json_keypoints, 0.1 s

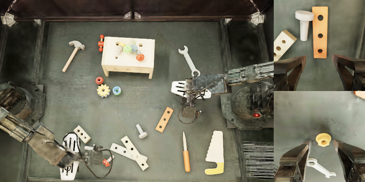R 61 -228 17, 16 -3 -99, 17 99 0, 49. L -202 219 42, 1 0 -100, -100 2 -1, 50. Camera -221 -16 932, 30 0 -95, 0 -100 0
{"right": {"points": [42.2, -225.0, 135.7, 55.3, -262.3, 17.3, 66.9, -194.1, 17.3]}, "left": {"points": [-203.1, 218.5, 162.1, -236.4, 219.8, 41.7, -166.7, 218.1, 42.6]}}

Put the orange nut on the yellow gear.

{"right": {"points": [42.2, -222.6, 136.5, 55.8, -258.5, 17.8, 67.0, -191.0, 18.4]}, "left": {"points": [-203.4, 218.6, 161.9, -236.6, 218.6, 41.6, -167.7, 217.0, 42.3]}}
